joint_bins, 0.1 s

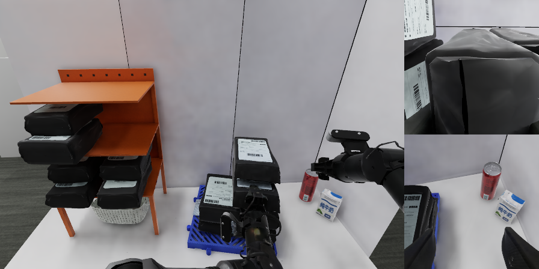R joints -11 69 -70 -1 43 0, 357 -381 340, 77 -16 -62, -20 -98 1, 55. L joints -69 135 -109 -80 -65 -23, 361 -176 244, 99 -16 -4, 4 -2 100, 57. Camera -90 -22 683, 89 -2 -45, -3 -100 -1

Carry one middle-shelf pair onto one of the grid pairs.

128 128 128 128 128 128 140 128 132 124 128 128 128 43
